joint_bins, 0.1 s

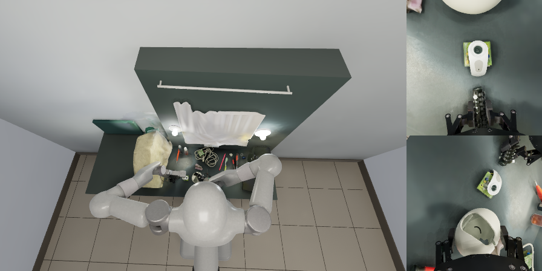R joints 81 19 -129 -118 29 41 -8, 259 76 50, 28 52 -81, 68 49 54, 67. L joints -60 74 100 -111 -17 23 -41, 267 251 20, 0 -29 -96, -100 -1 0, 18. Camera 40 7 1332, 41 3 -91, 4 -100 -1

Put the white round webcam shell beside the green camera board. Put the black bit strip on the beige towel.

127 128 128 129 127 128 128 95 128 128 128 128 128 128 128 0
